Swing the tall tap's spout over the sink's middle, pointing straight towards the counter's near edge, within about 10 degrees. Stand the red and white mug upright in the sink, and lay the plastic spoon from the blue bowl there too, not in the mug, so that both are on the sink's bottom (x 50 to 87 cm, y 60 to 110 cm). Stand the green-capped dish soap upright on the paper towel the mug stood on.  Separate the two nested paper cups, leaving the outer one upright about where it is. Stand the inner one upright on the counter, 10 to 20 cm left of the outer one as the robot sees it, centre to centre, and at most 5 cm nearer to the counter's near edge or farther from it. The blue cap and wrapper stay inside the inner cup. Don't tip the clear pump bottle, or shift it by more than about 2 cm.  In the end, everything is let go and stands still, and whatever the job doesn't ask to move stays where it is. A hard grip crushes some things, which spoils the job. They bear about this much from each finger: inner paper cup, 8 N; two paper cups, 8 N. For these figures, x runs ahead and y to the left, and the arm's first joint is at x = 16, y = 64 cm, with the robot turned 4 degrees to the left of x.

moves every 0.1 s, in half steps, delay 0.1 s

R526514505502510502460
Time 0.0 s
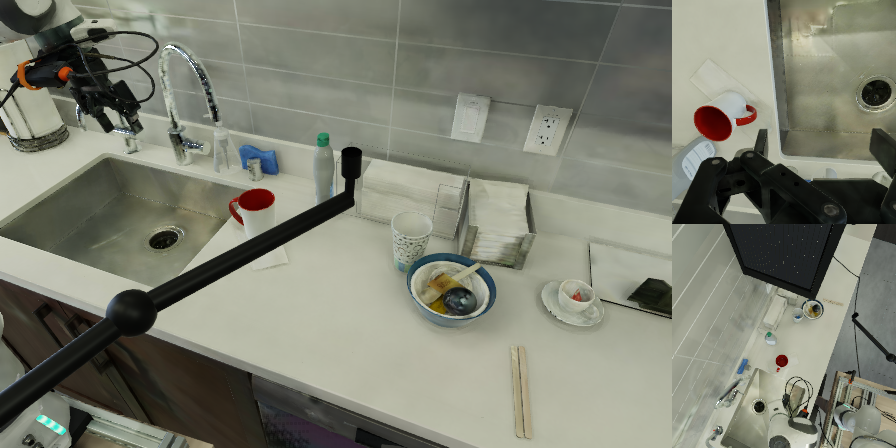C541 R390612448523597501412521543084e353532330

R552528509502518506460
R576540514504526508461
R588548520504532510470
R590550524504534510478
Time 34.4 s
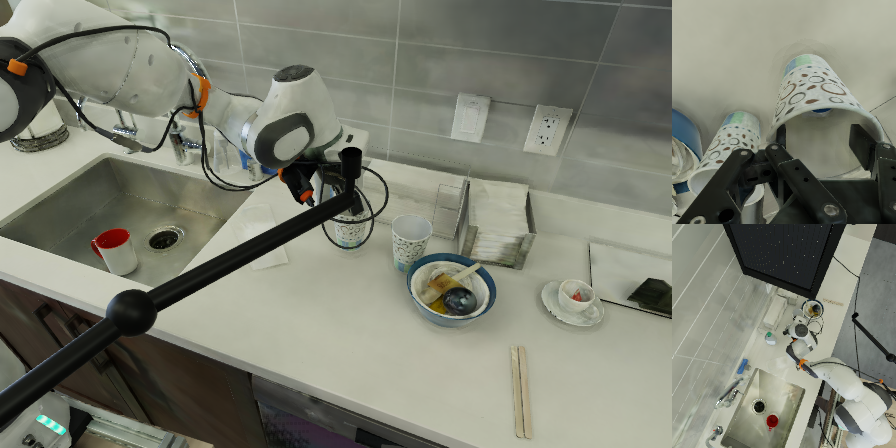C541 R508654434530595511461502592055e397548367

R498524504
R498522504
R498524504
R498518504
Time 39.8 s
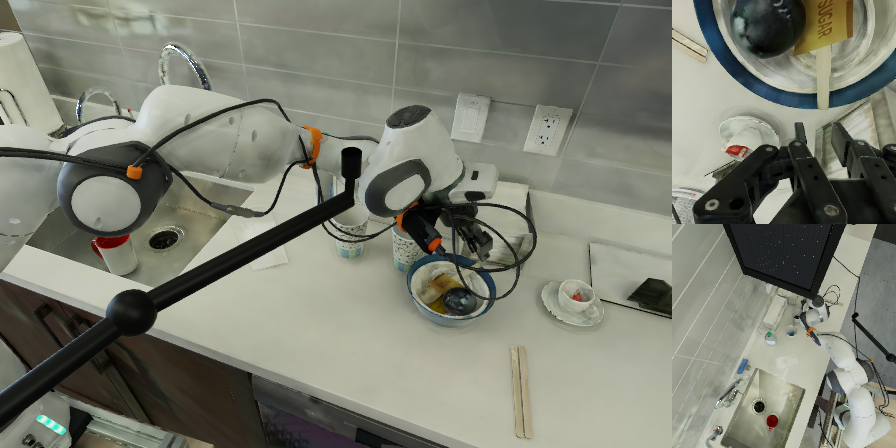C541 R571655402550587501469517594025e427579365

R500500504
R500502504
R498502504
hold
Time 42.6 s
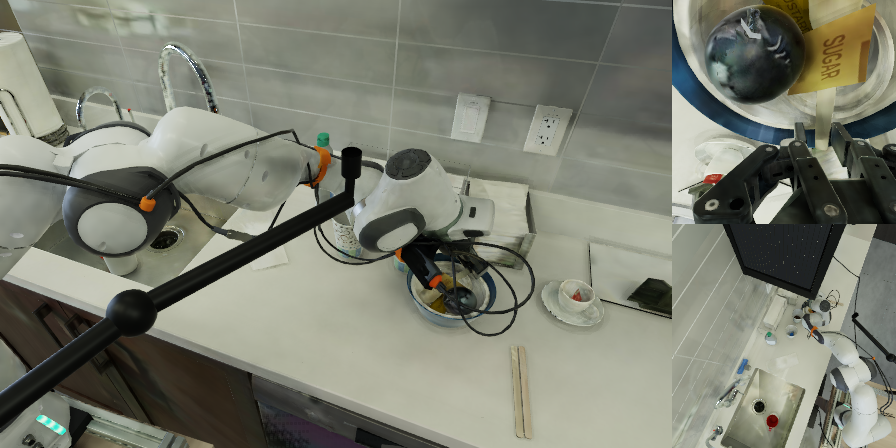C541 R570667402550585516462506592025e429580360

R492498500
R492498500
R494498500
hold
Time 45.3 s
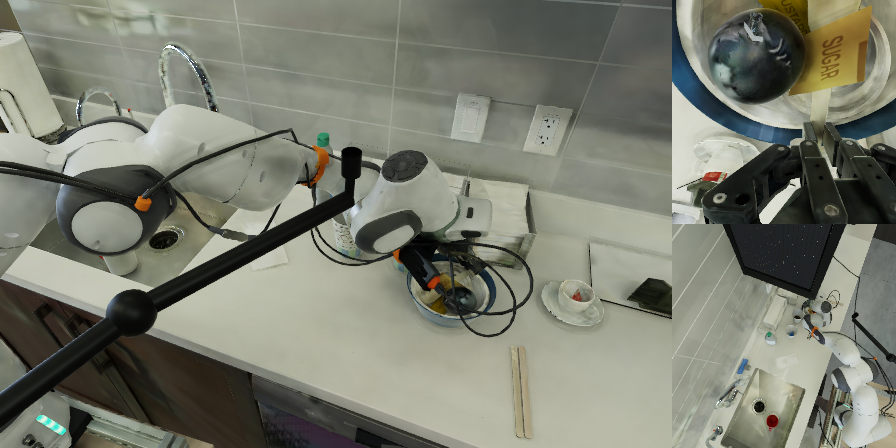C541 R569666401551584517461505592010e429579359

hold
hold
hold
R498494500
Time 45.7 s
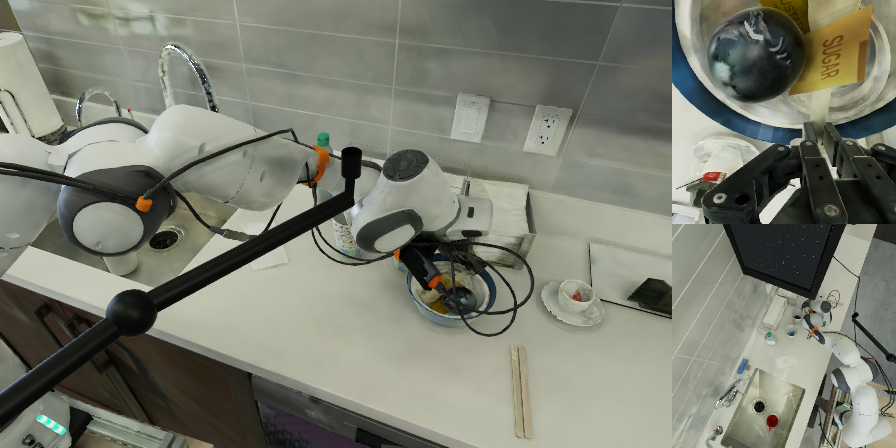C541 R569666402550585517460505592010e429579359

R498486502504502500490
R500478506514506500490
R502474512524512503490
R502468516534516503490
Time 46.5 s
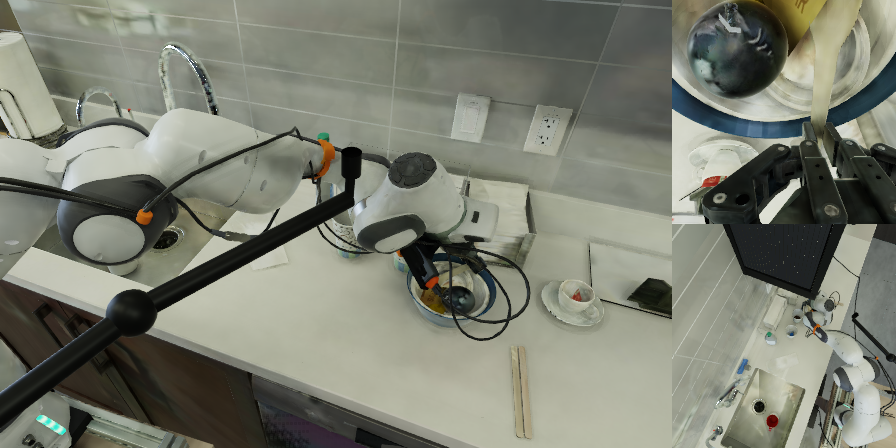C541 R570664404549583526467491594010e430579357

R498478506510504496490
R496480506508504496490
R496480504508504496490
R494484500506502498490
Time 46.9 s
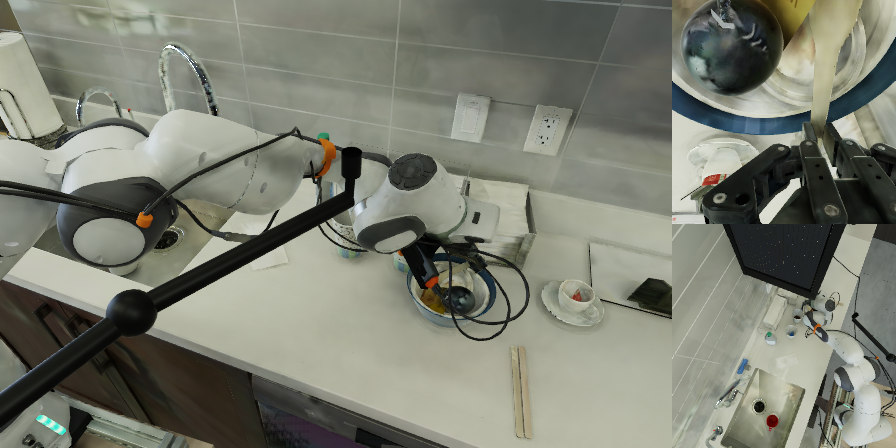C541 R570662405550582527468488594010e430579356

R492490496
R492494494
R492498496
R494502500
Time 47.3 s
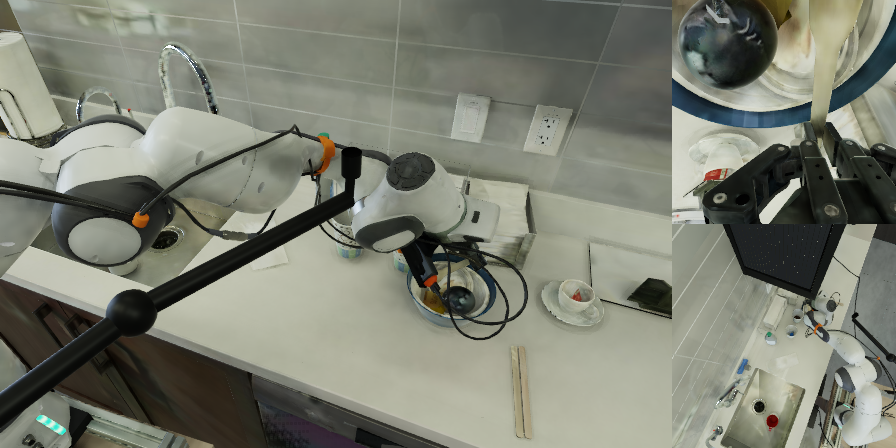C541 R570660404551581529469486594010e430578355

R498502502
R500502502
hold
hold
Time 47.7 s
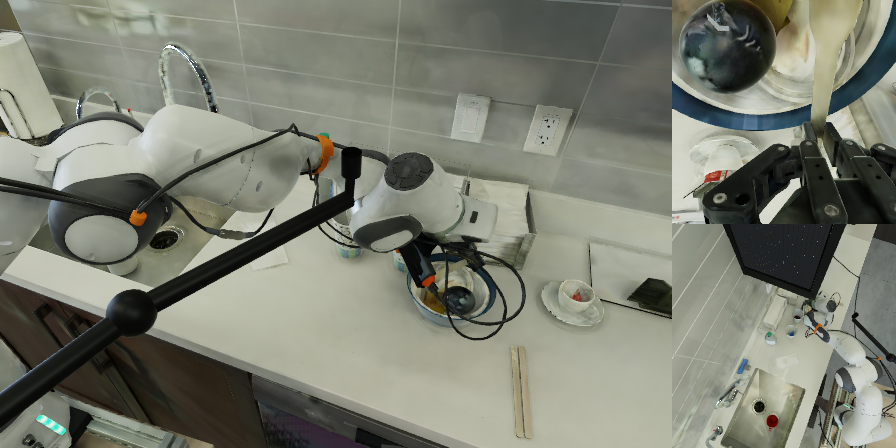C541 R569661404551581529469486594010e429577355

hold
R498484510484502502490
R494466518468506505490
R483448528454508509490
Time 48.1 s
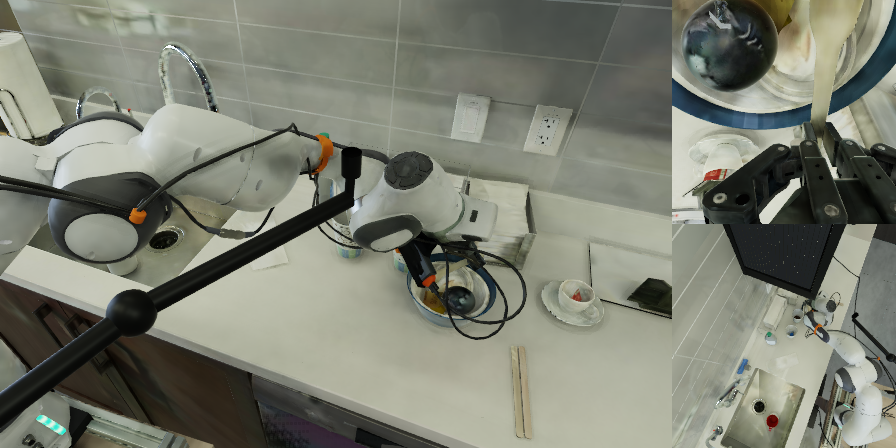C541 R569660404551582527468489594010e428576357

R477434538448510513490
R455436525458506511490
R440446507468500509490
R428458486476498509490
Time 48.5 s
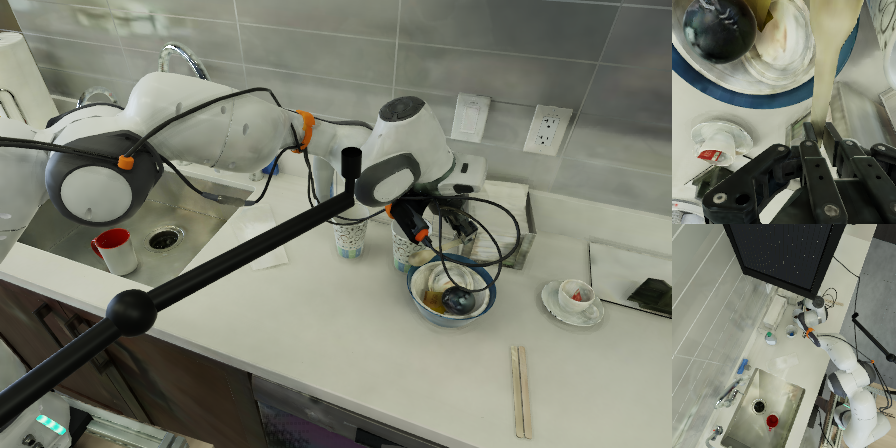C541 R564652411547588510467507594010e423574365

R413470472484496512490
R401474470488492512490
R391476472490488512490
R382480483492486510490
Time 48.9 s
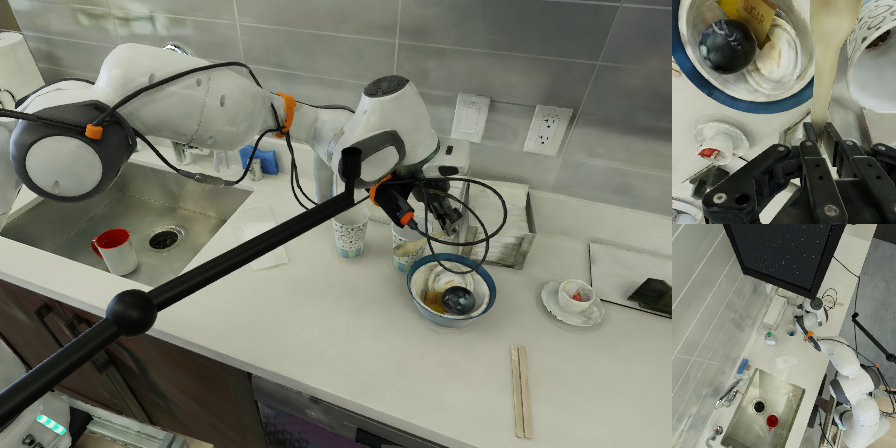C541 R554647411543590507464510593010e417565365

R380482495494486508490
R382486503496486506490
R386490512496486504490
R390492516494486504490
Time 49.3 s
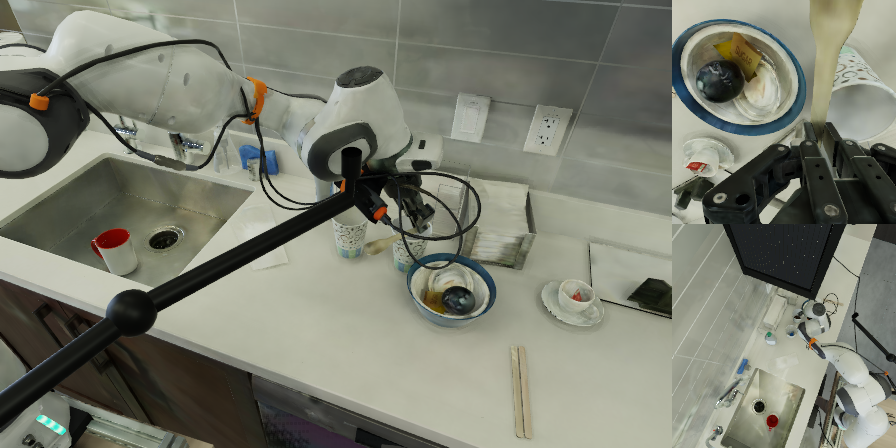C541 R539645411537592509457509590010e408554362

R396494518494488502490
R399496524494488502490
R403498526496490500490
R407498528496492500490
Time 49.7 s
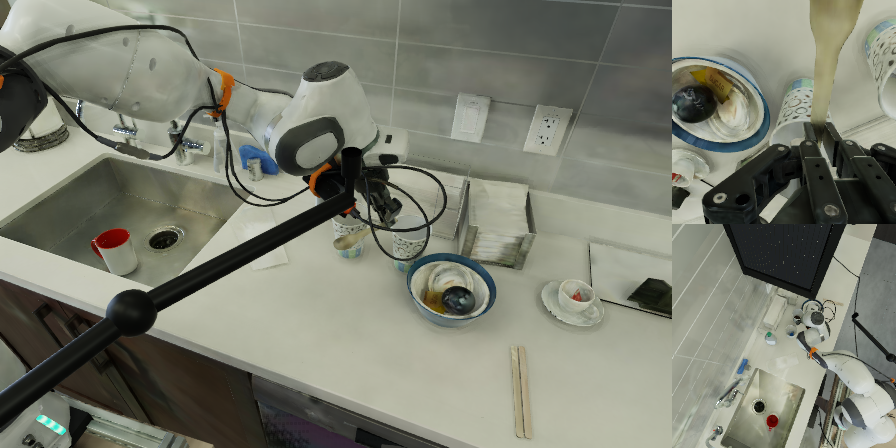C541 R523645416534593511450508586010e400547360

R411498528496492500490
R411496528496494500490
R413496528496496500490
R415494530496496498490
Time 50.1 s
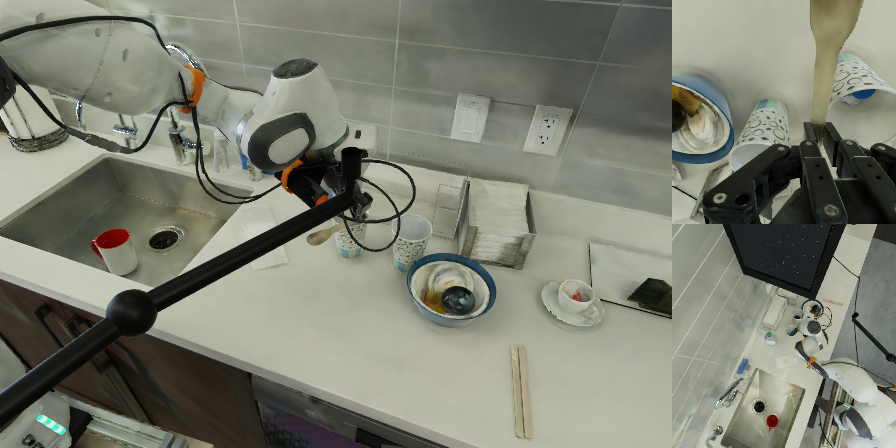C541 R509646422531594512444508582010e393543358

R415494530496498498490
R417494530498498498490
R417496532498498500490
R417496532498496500490
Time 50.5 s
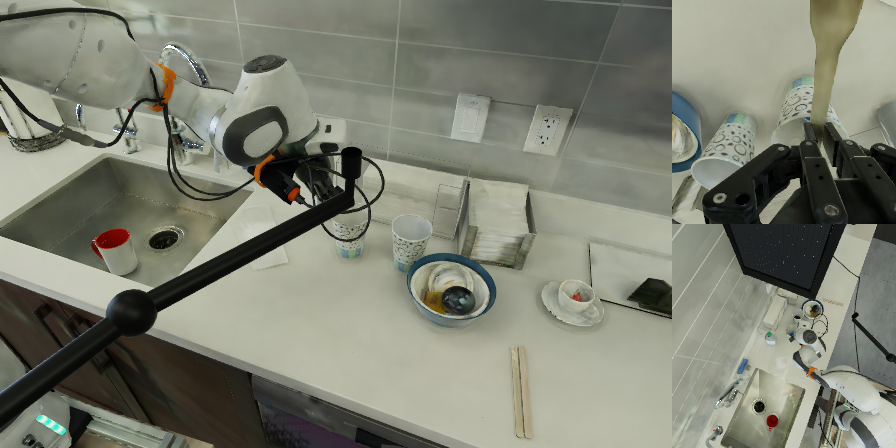C541 R495647427529595513440508579010e387540357

R419494532
R421494532498498498490
R421494532498498498490
R423494532498496498490
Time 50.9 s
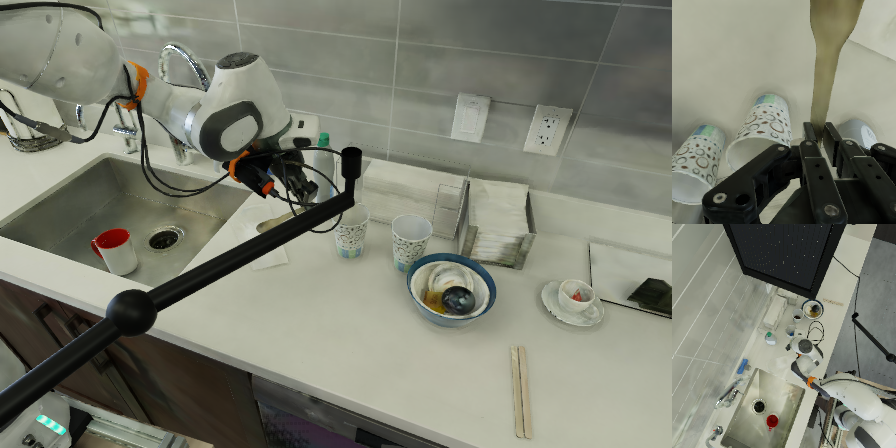C541 R481648433526596514436507576010e382537355

R423494532498496498490
R423494534498498498490
R423494534498498498490
R423494536498498498490
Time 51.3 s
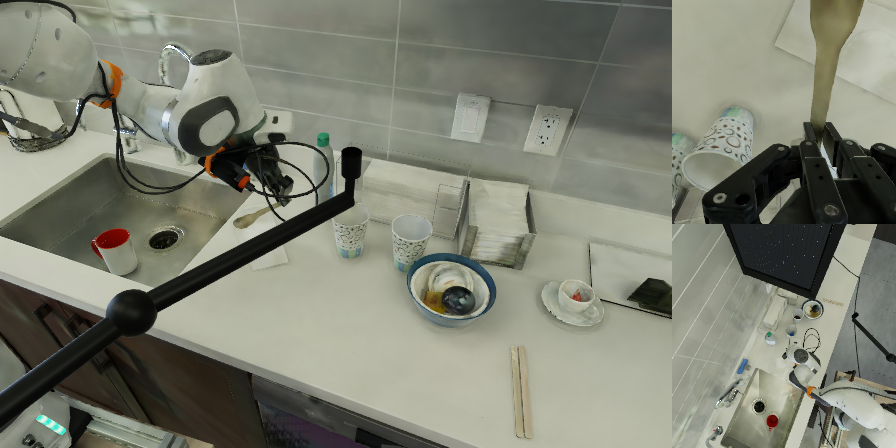C541 R467649439524596514432506573010e377536353

R423494536498498498490
R425492534498498498490
R425492534498498498490
R425492534498498498490
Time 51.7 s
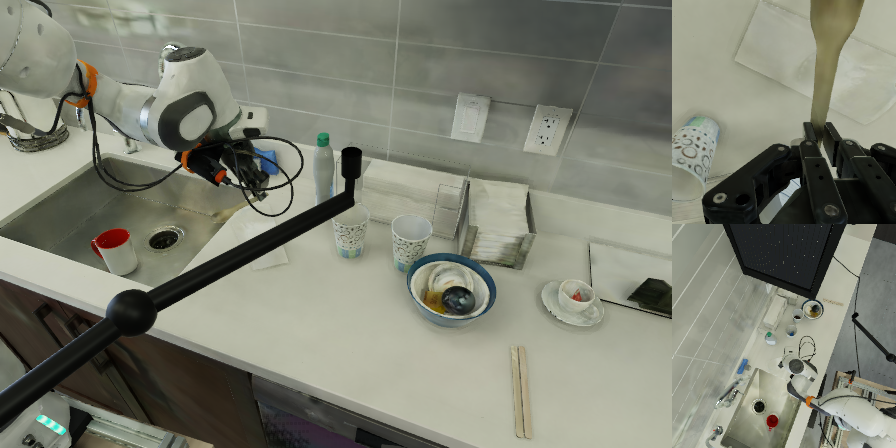C541 R453650445522596515428505569010e374535352

R425494534496498500490
R425494536496498500490
R425494536496498500490
R425494534496498500490
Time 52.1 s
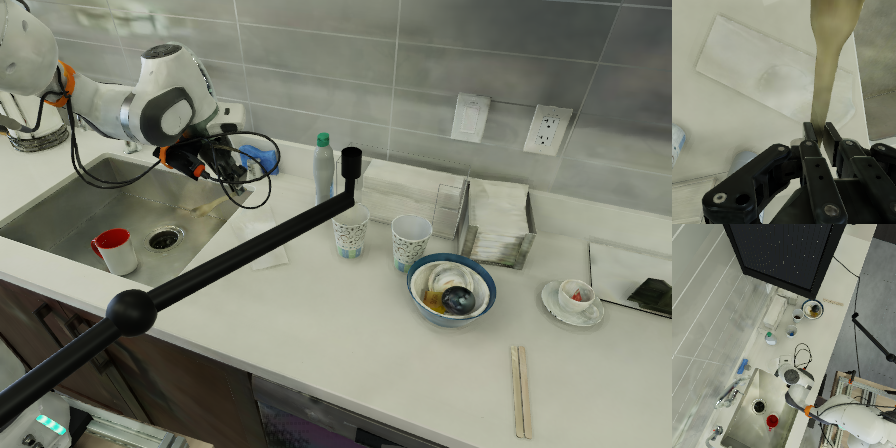C541 R440650451519597516425504566010e371534352

R425498534496498500490
R425500532494498500490
R425502534494498500490
R427510534494500500490
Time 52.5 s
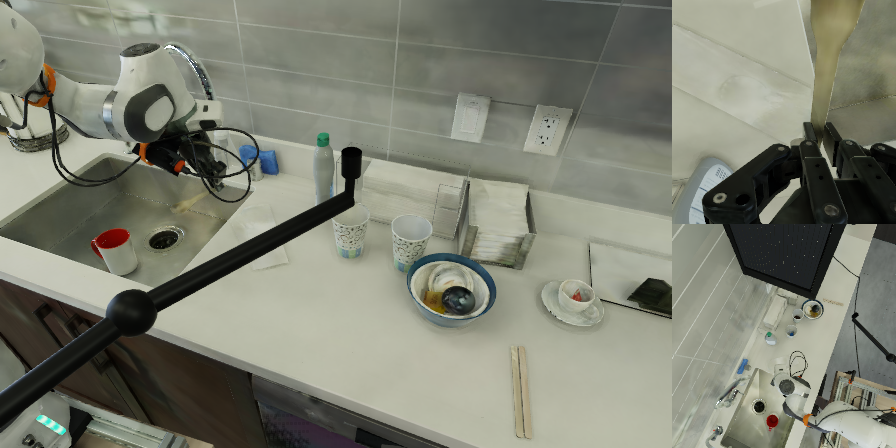C541 R426652457517597517421503561010e368534353

R429518534496500500490
R433524535496500500490
R439538537496500500490
R443550541496500500490
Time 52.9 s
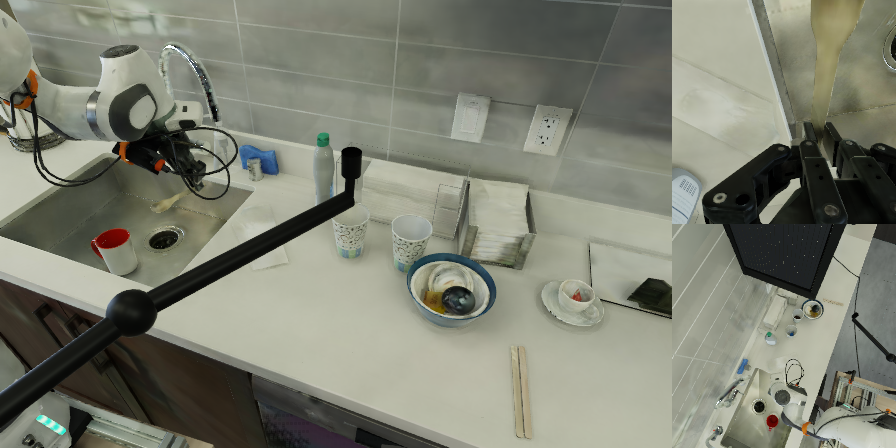C541 R413655461515598516419502558010e367534354

R449558545498500498490
R457572545500500498490
R465580543
R471586541500502500490
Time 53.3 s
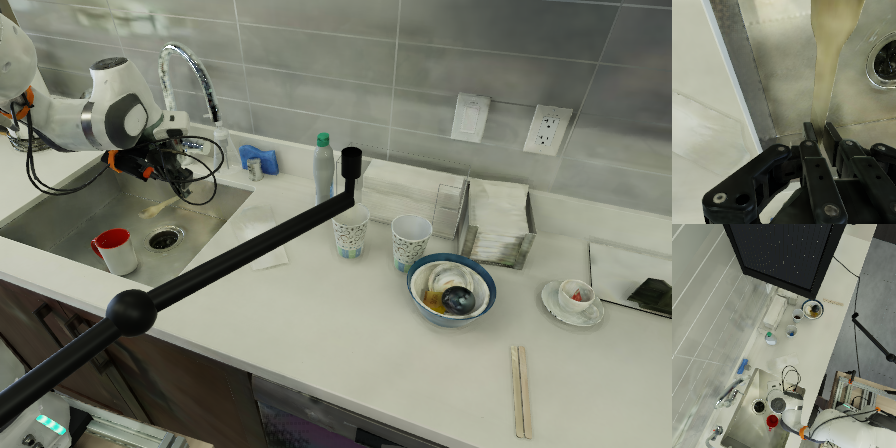C541 R403663464513598515417503555010e368536359

R481592538
R489596536
R495598534502504498490
R503600532
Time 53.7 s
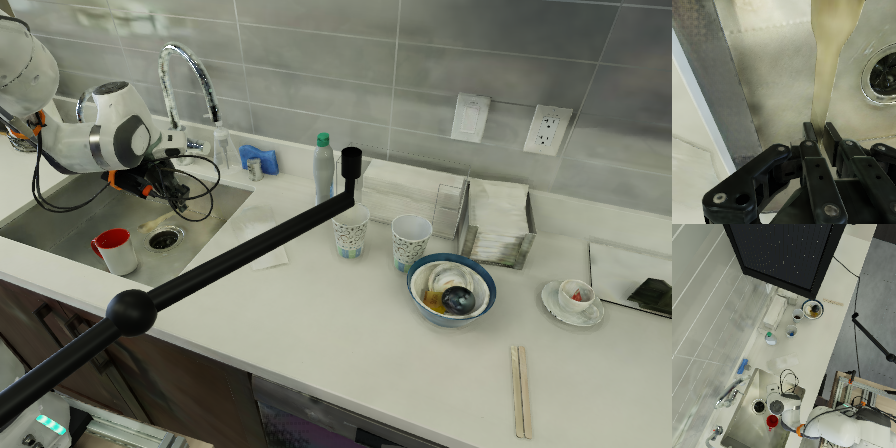C541 R398676466512598515416502554010e372540368

R509602530502504496490
R513602530502506496490
R515604530502506496490
R517604532502506496490
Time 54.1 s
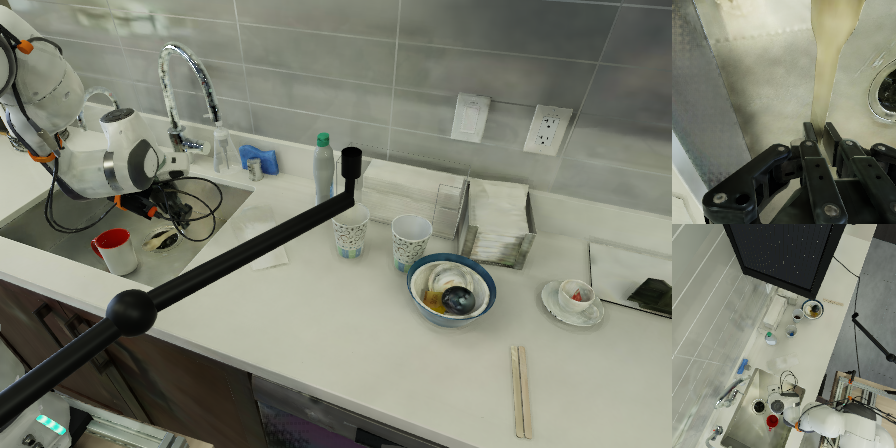C541 R396690466512598515416502554010e375545377

R517606532500506496490
R517606532500504496490
R517600532502504496490
R517590532502504496490
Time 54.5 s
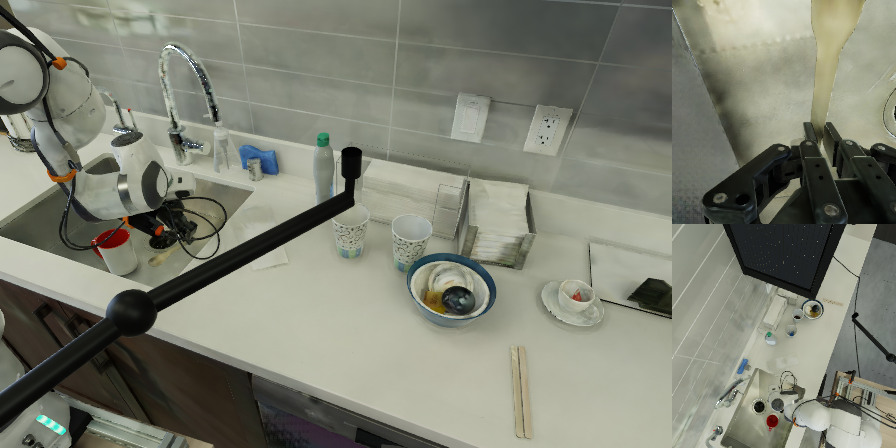C541 R396704466511598514416502554010e377553387

R517578530502504496490
R517558528502504494490
R517548528502504494490
R515542526502504494490
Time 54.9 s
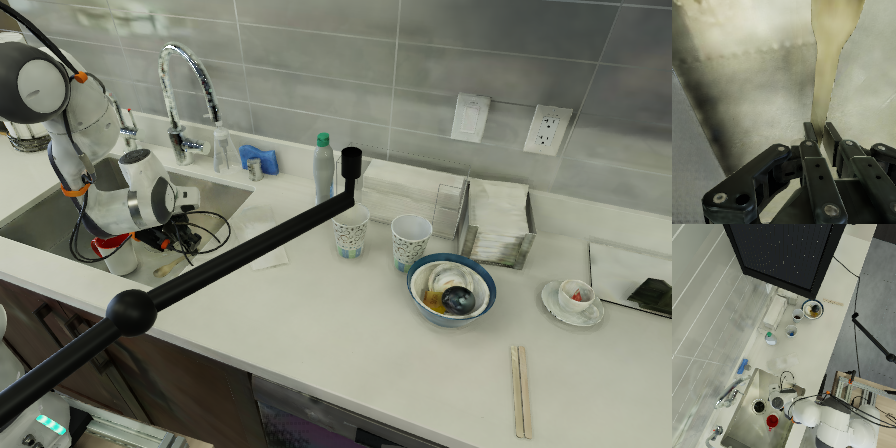C541 R397715466511598514416501554010e378560394

R515538526502504494490
R515536524502504496490
R516534522502504496490
R516528522502504496490
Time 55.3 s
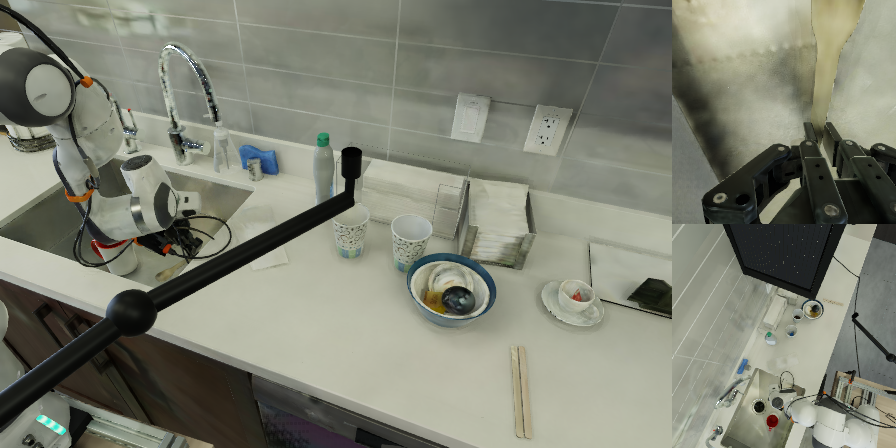C541 R397718467511598515416501554010e377563397

R516528522502504494490
R516528522502504494490
R514526522502504494490
R514522520
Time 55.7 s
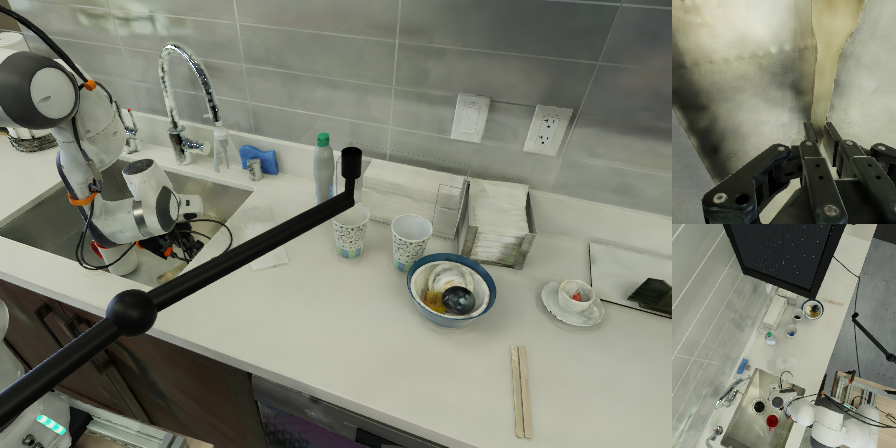C541 R397721467511598515416501554010e377565398

R516518520
R516514520500502496525
R516512520500502496525
R516512520500502496525
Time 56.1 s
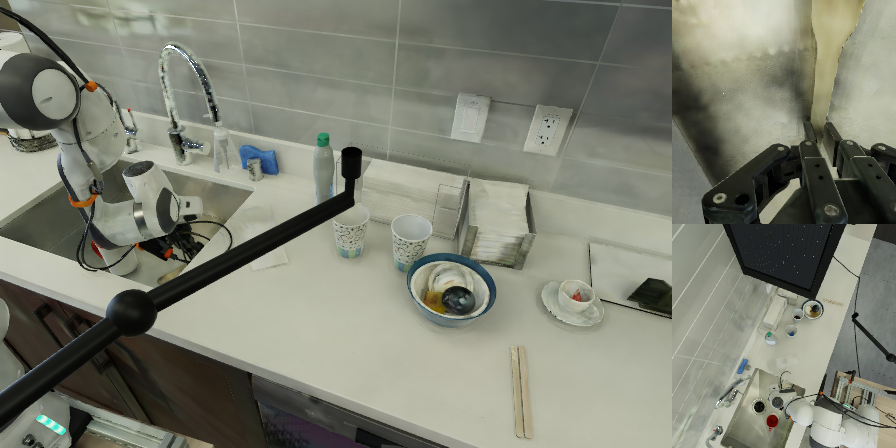C541 R397722467512598515416502554015e377566399

R514512514500504496516
R512510508500504498508
R506506504
hold
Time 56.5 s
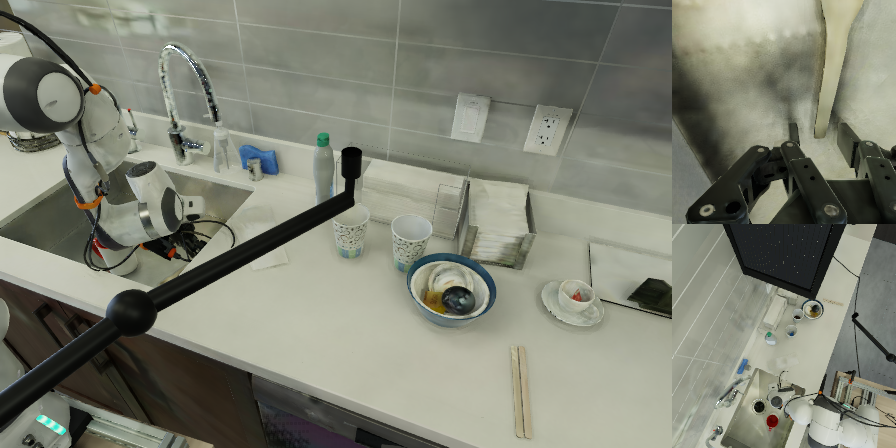C541 R399723470513598516417502555035e377568400

hold
R498496498
R498496496
R498496496
R498496496
R500496496
R500496496
R500496496
R500496496
R500496498
R500496498
R498496498
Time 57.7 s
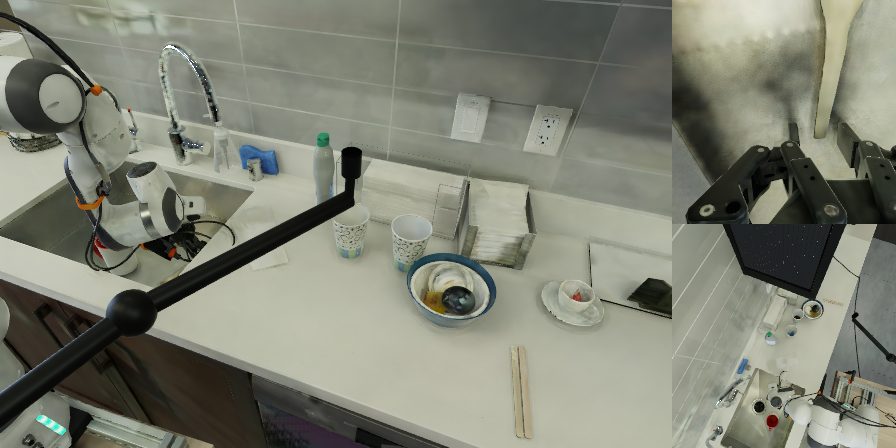C541 R399724470513598515417502555035e377568401

R498496498
R498498496
R498500496
R498500496
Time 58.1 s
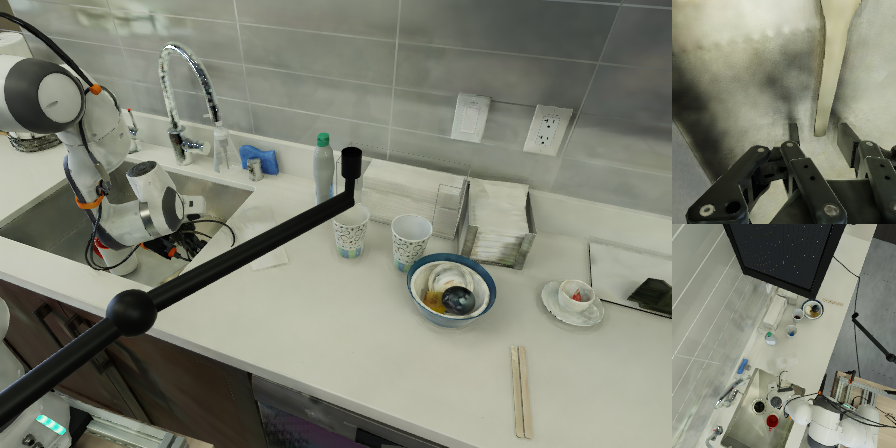C541 R399723470513598515417503555035e377568401

hold
hold
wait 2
R500466500
R500434498
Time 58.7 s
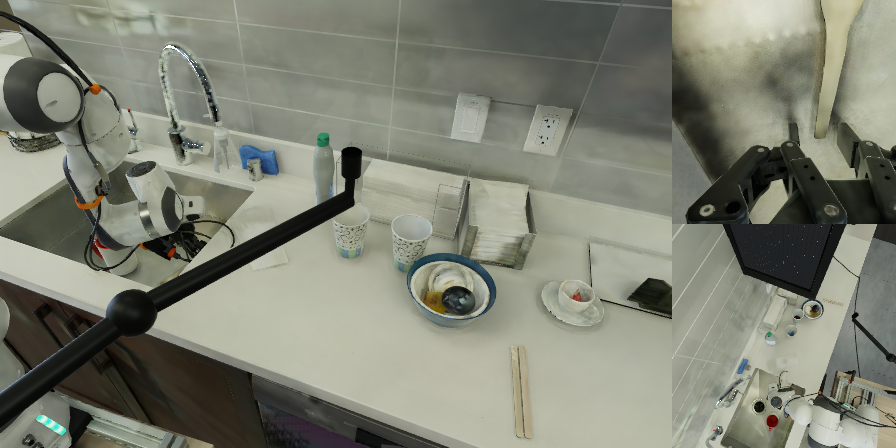C541 R399723470513598515417503556035e377567400

R502390494
R502360490
R504342484
R504336480
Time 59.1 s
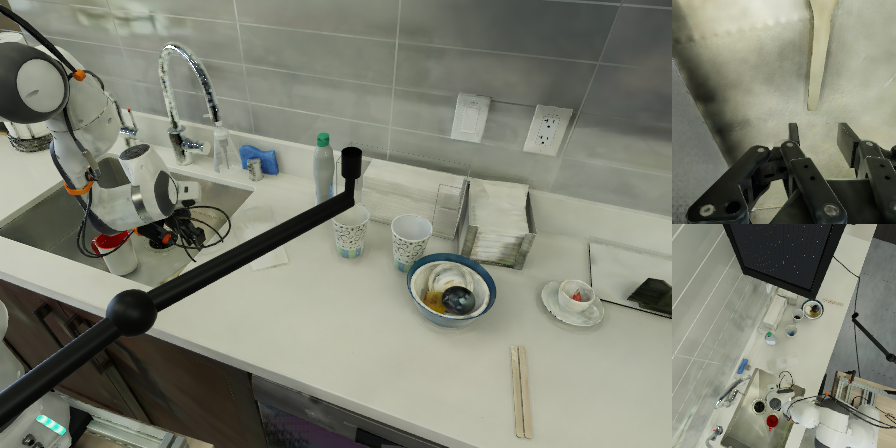C541 R399709471514598516418503556035e377558392

R505338476
R503342476
R509346476
R515350476500494502500
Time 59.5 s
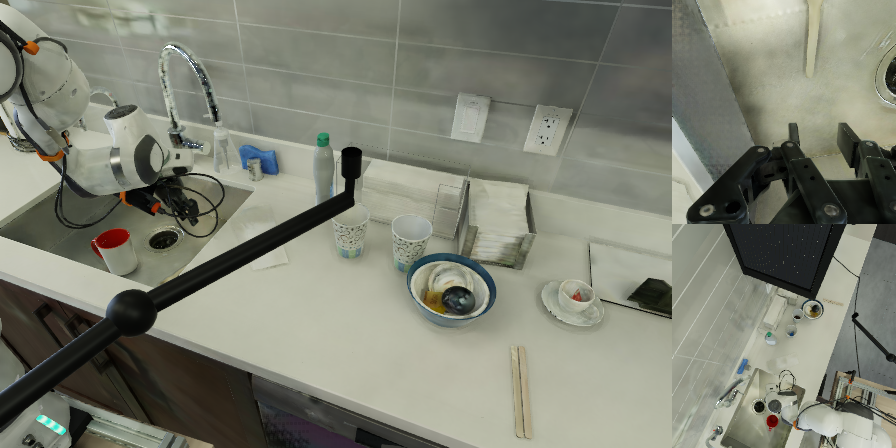C541 R400685470514598515418503557035e375545376

R528354479504490500526
R540356479506488500526
R558364477510486498522
R570368478512484498514
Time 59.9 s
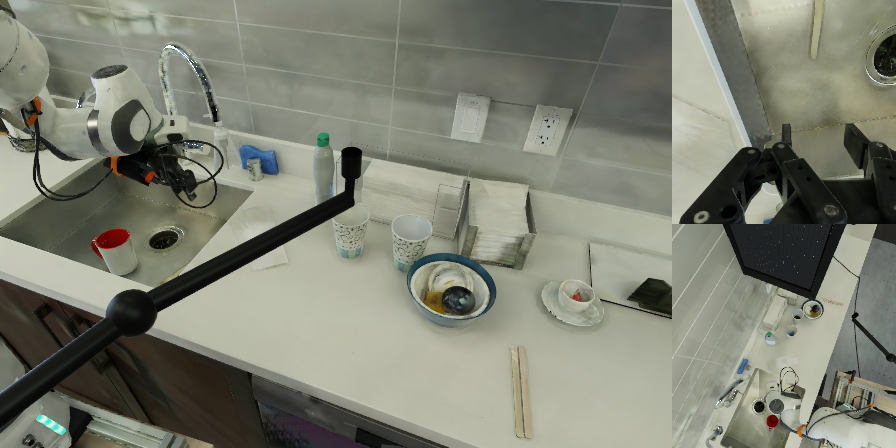C541 R404663467515597517416503555051e369537361

R584380478514480496506
R592388480514478496500
R592408482514478496500
R588422486514480496500
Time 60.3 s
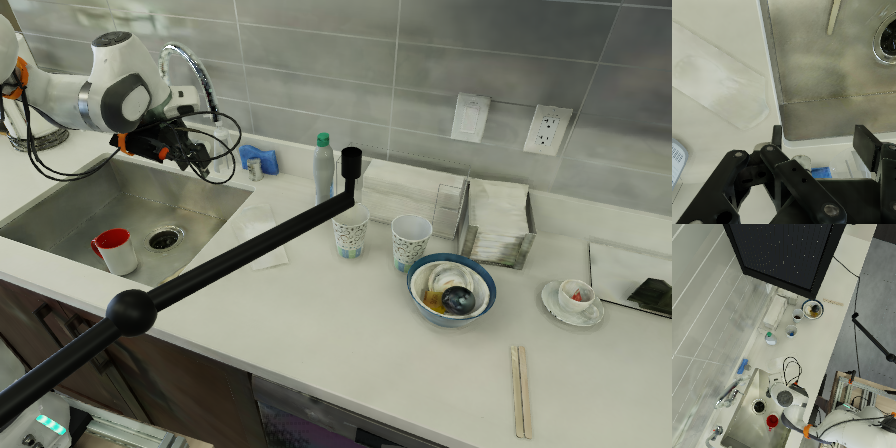C541 R416645464515596525412501548061e365533350

R582434492514480496500
R578438496514482496500
R580438500514482496500
R582438502514482496500
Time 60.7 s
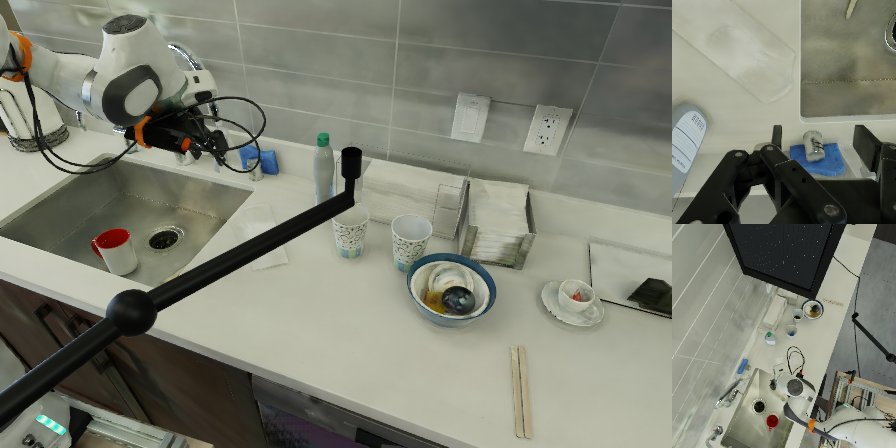C541 R428635460515594532409500541061e363532344

R586438504514482496500
R588438504512482496500
R590442506512484496500
R592444506512484496500
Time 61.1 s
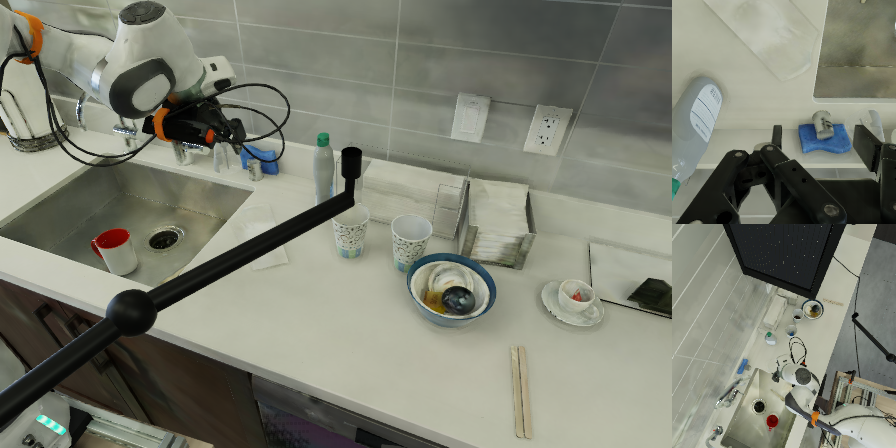C541 R438626459514591539406500535061e364532342

R596448508512484496500
R600452510510486496500
R606460514508486496500
R610468520508488496500
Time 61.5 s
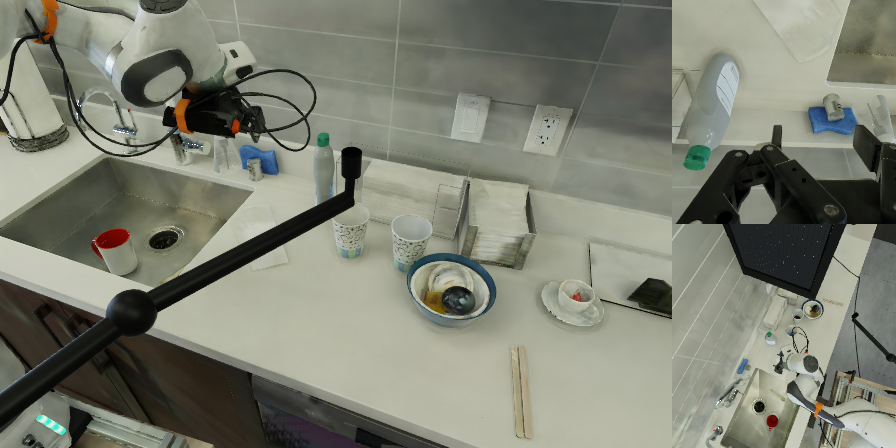C541 R449618457513589544404499529061e366532342

R616478524506490496500
R619484527506492496500
R621492531504492496500
R623498533504494498500
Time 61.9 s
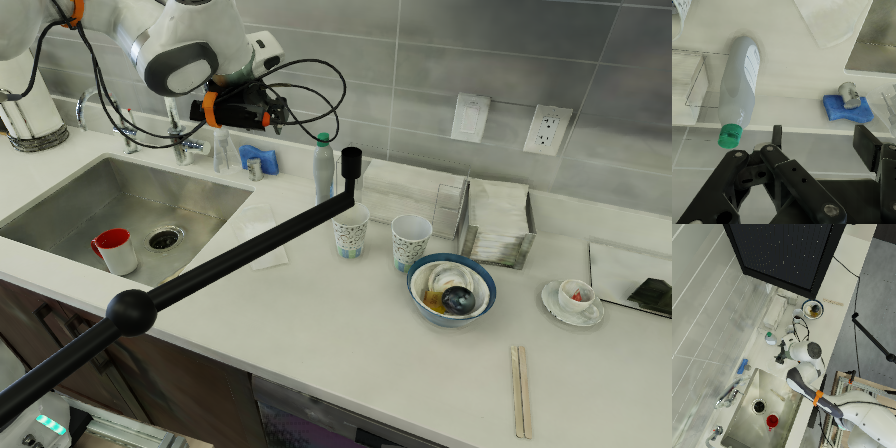C541 R462614457512587547404499526061e370533345

R597502530502494498500
R591504530
R585504530
R583502528
